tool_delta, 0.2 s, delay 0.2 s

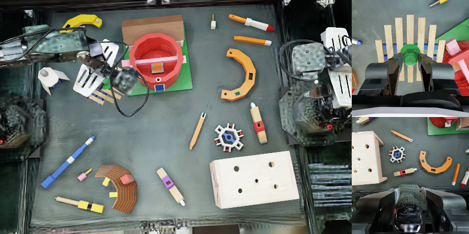R 288 584 210, -24 97 1, -4 -3 100, 38. L -199 750 280, -1 100 0, 47 0 88, 22. Camera 901, 0 97 23, 100 0 0

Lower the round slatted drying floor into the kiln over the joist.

R501498519501487500501 L483527480499498461478
